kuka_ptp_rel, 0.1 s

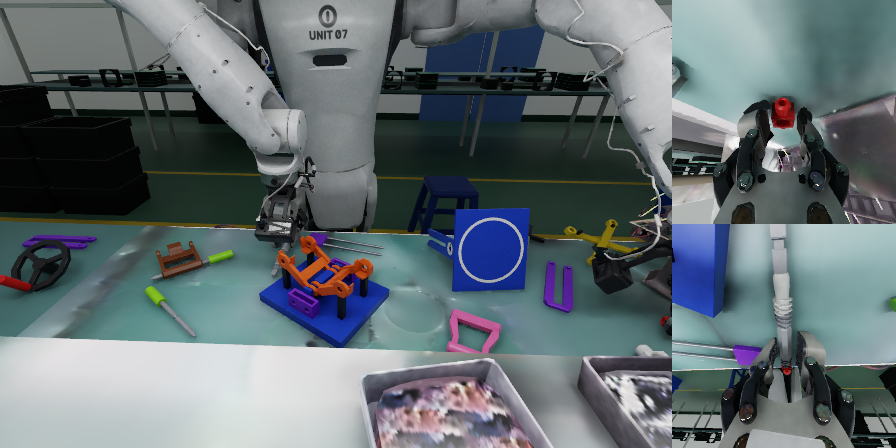R joints -154 81 125 -117 107 36 -14, 249 -92 14, 0 0 -100, -11 -99 0, 25. L joints 169 56 -100 -47 79 -25 27, 488 563 17, 12 22 -97, -86 50 1, 35. Camera 844 18 394, -87 0 -49, 0 100 0

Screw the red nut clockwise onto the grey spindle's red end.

R: GRIP(0.0)
L: PTP_REL {A1 -0.30, A2 -0.17, A3 0.04, A4 -0.62, A5 -0.17, A6 0.33, A7 -0.75}
L: GRIP(0.0)
